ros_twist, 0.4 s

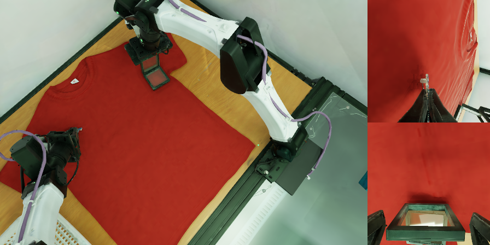R 522 -252 75, 22 3 -97, -25 -96 -9, 86. L 533 85 26, 53 -58 -62, 43 -44 79, 4. Camera 141 2 747, 20 -22 -95, -75 -66 0

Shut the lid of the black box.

right_twist: {linear: {x: 0.000, y: 0.000, z: -0.001}, angular: {x: 0.00, y: 0.01, z: -0.01}}
right_gripper: {position: 0.075}
left_twist: {linear: {x: 0.001, y: 0.001, z: 0.001}, angular: {x: 0.00, y: -0.01, z: 0.00}}
left_gripper: {position: 0.012}
